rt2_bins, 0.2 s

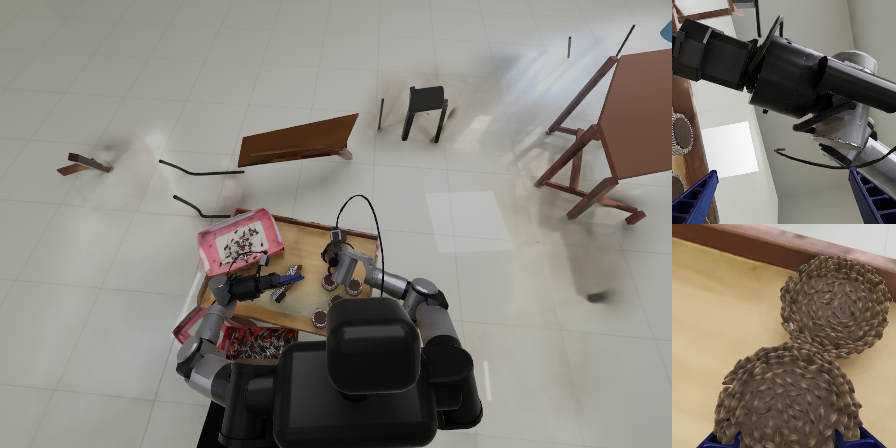R 499 16 54, 58 14 -80, 12 -99 -8, 49. L 347 146 204, 21 -98 7, -20 3 98, 87. Camera 27 40 1240, 45 -3 -89, -5 -100 1

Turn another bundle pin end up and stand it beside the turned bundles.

0 124 127 141 150 140 113 161 130 116 129 128 128 128 39
